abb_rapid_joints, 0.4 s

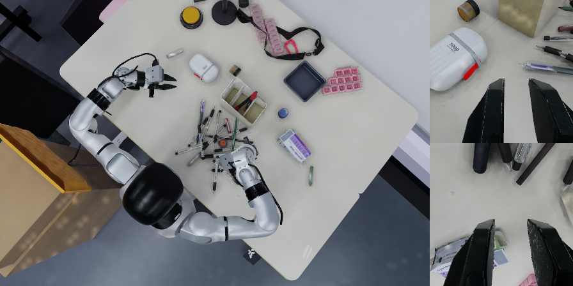R joints -77 -62 72 -22 -24 8 76, 295 -113 91, 32 -3 -95, 45 88 12, 22. L joints -8 82 -3 1 -57 15 -50, 300 226 133, 55 -66 -51, -77 -64 1, 17. Camera 138 -98 1328, 8 8 -99, 63 -77 -1
T_ROB_R: MoveAbsJ [-76.6,-61.7,71.6,-22.4,-24.1,8.0,75.8], vmax, fine, tool0;
T_ROB_R: g_MoveTo 22.4;
T_ROB_L: MoveAbsJ [-7.8,81.8,-2.8,1.4,-56.9,15.1,-50.3], vmax, fine, tool0;
T_ROB_L: g_MoveTo 16.9;

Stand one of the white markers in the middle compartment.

T_ROB_R: MoveAbsJ [-75.1,-61.2,71.1,-12.1,-12.5,2.3,76.4], vmax, fine, tool0;
T_ROB_R: g_MoveTo 22.2;
T_ROB_L: g_MoveTo 16.6;
